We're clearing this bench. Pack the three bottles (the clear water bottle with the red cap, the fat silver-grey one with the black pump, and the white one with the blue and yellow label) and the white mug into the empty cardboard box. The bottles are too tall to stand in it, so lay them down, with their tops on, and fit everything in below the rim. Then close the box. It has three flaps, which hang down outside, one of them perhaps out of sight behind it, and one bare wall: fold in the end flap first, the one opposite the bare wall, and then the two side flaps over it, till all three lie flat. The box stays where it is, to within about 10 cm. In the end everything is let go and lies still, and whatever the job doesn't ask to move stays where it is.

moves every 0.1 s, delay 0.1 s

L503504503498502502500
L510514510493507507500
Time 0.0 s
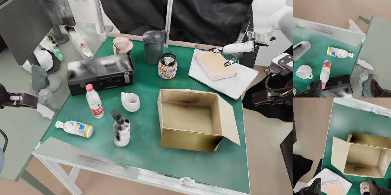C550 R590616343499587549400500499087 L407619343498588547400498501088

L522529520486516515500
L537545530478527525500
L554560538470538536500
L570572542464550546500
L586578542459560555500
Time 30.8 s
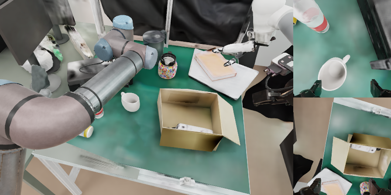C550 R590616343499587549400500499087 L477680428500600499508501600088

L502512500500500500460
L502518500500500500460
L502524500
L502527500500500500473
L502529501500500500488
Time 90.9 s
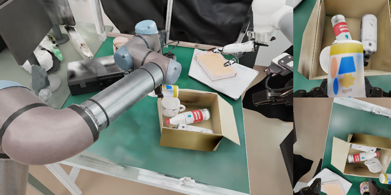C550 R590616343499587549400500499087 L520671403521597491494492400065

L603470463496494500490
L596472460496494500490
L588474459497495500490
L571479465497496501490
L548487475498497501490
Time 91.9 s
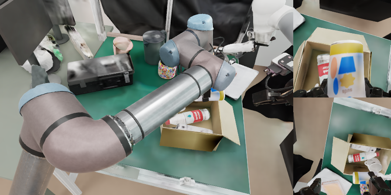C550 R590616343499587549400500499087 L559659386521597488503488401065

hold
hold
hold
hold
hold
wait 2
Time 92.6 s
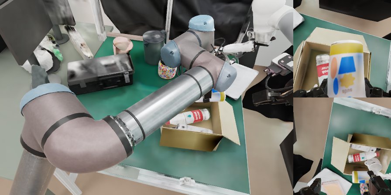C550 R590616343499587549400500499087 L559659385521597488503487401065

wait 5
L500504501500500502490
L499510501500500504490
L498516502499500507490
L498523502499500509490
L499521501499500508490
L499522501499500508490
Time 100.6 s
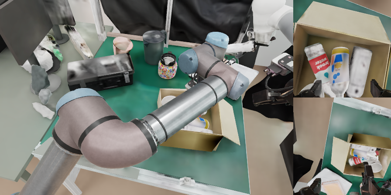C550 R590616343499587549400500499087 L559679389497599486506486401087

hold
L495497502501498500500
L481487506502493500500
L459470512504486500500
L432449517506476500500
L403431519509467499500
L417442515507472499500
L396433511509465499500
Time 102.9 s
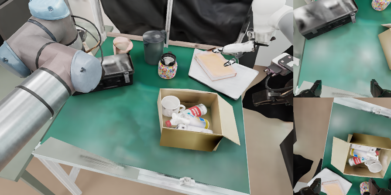C550 R590616343499587549400500499087 L443630376501597522599501488087

L413504435510462494500
L418508434510463494500
L428510439509467494500
L446509452508474495500
L465507468505483497500
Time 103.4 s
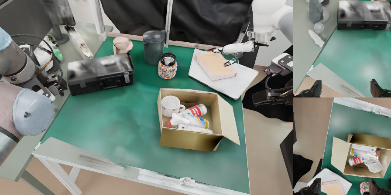C550 R590616343499587549400500499087 L415631356497594533595494529087

L480504481503490498500
L490502490502495499500
L495500495
L498500498
hold
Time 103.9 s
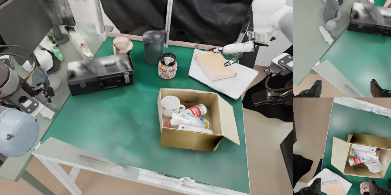C550 R590616343499587549400500499087 L410632352495594535593491537087

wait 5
R500507502500498499500
R501525507500491498500
R500552513499482495500
R498582517499473493500
R493607517500465491500
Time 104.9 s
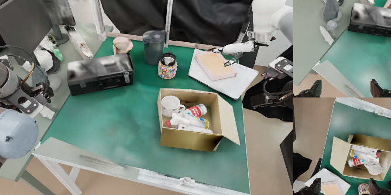C550 R590621345498587549400502493087 L410632352495594535592491537087

R486622513500460490500
R480625507501459490500
R476614501502462491500
R478590497502470493500
R484561496501480495500
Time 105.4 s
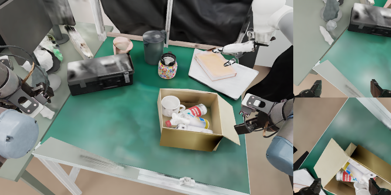C550 R587655349488588546411511456087 L410632352495594535592491537087

R489536497501488497500
R494519498500494498500
R497509499500497499500
R498504499
R499502500
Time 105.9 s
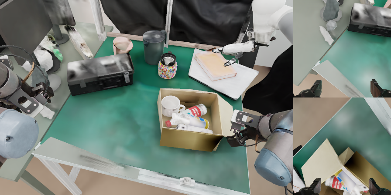C550 R583667348485588545418515444087 L410632352495594535592491537087

R500501500
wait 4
R504506503501500501500
R513521510501500505500
R526544519503501509500
R539568524505502515500
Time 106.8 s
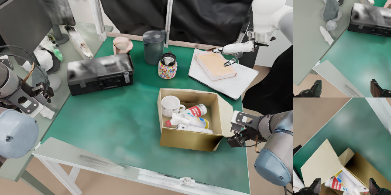C550 R585670349483588545418513444087 L410632352495594535592491537087

R549587525509503519500
R552598520512505521500
R550597512516507521500
R543588504517508520500
R534571498517509517500
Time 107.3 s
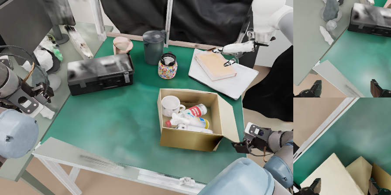C550 R600697355469577556415503448087 L410632352495594535592491537087

R523551496514508512500
R514532496510506508500
R508517497506504504500
R504508498504502502500
R502504499
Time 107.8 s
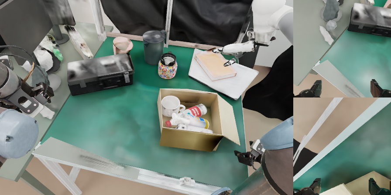C550 R606710354466567566411500454087 L410632352495594535592491537087

hold
hold
hold
hold
hold
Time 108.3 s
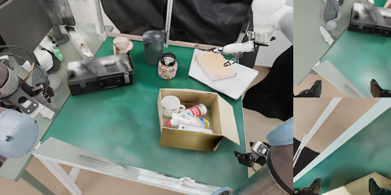C550 R606710354466565567411500454087 L410632352495594535592491537087

hold
R499501503499500500460
R499502505499500500460
R499503506499500500460
R499503507
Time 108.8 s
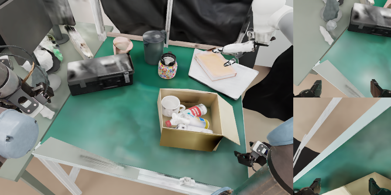C550 R606710354466566567411500454084 L410632352495594535592491537087

R499503506500500500466
R499503506500500500481
R499503506
R499502506
R498503511
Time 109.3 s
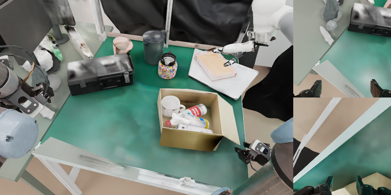C550 R605711356466566567411500454047 L410632352495594535592491537087

R498504515
R497505519
R496505522
R495505523
R496505521
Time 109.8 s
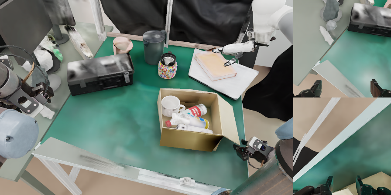C550 R605713361466566567411500455046 L410632352495594535592491537087

R501500515
R507494509499501499500
R512489505
R515486501
R518483500499502499500
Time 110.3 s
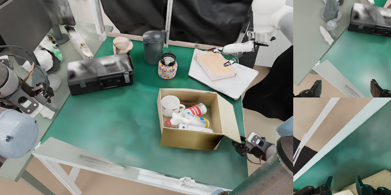C550 R605712364466566567411500455046 L410632352495594535592491537087

R516485499
R515484499498502499500
R513482499498502498500
R512480500498502498500
R512478500498503498500
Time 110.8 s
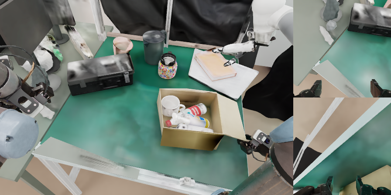C550 R610708364468567566410500456046 L410632352495594535592491537087

R512477500498503498500
R512477500498503498500
R509476500498503498500
R505475500498503499500
R503475500498503499500
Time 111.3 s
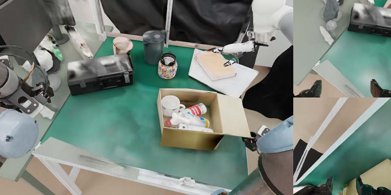C550 R613701364471569566409500459046 L410632352495594535592491537087

R500474500498503499500
R499474501498503498500
R499475501498503498500
R496476501498503498500
R494476501497503498500
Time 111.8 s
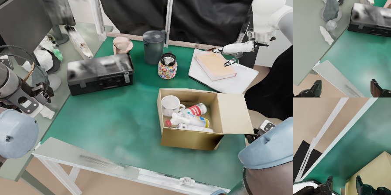C550 R613694364474571565408501462046 L410632352495594535592491537087

R493476501497502498500
R491476501497502498500
R491476501498502499500
R491477501498503499500
R488480500498503499460
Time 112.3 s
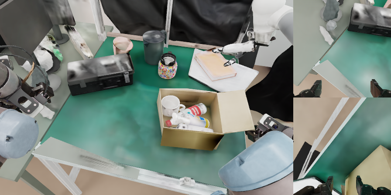C550 R611687364476573564407501464046 L410632352495594535592491537087

R485483499498502499460
R482485497499502499460
R480487496499502499490
R481489496499502499461
R481490496499502499476
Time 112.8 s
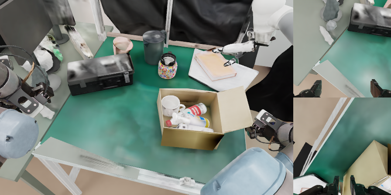C550 R607682364479575563406501467016 L410632352495594535592491537087

R480489496499502499492
R479489496498502499494
R478489496
R480491496
R480491497498502499500
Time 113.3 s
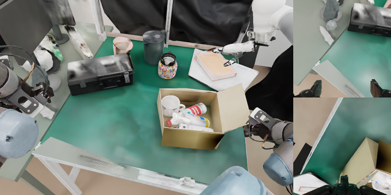C550 R600679363481576562405502469000 L410632352495594535592491537087

R480490499498502498500
R479490500498503498500
R479489502498503498500
R479488502498503498500
R482490502498502498500
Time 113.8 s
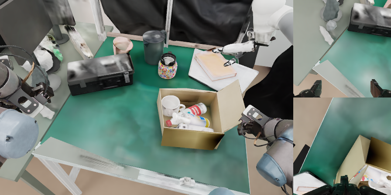C550 R594677363483577561404502471000 L410632352495594535592491537087

R482490503498502498500
R481490503498502498500
R480490504498503498500
R479490504498503498500
R478490504498503498500
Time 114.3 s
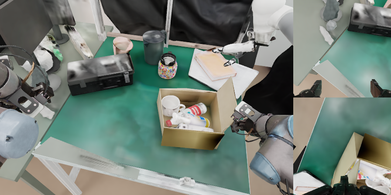C550 R589674364486579559404503473000 L410632352495594535592491537087

R482491503498503499500
R481493503498503499500
R480495504498503499500
R479496504498503498500
R477497504498503498500
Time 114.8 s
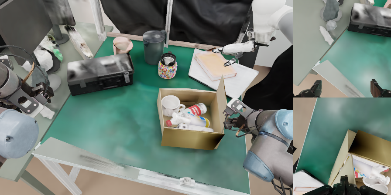C550 R582672365489581558403503476000 L410632352495594535592491537087

R478498504498503498500
R478500504498503498500
R478502504498504498500
R478503504497504498500
R477504504497504498500
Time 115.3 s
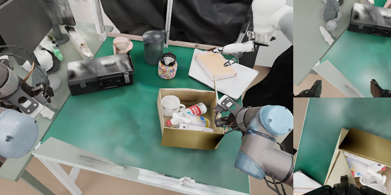C550 R576672366492582556402505479000 L410632352495594535592491537087

R481503504498503498500
R481504503498503498500
R481505503498503498500
R480506503498503498500
R479507503497503498500
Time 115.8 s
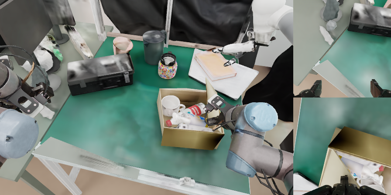C550 R570674367495584554402506482000 L410632352495594535592491537087

R480507503497503499500
R481509503498503499500
R481511503498503499500
R482513503499502499500
R482515503499502499500
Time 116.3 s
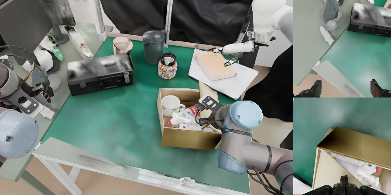C550 R564677368498586552401507485000 L410632352495594535592491537087

R482516503499502499500
R486513502
R487515502
R489516502
R489518502
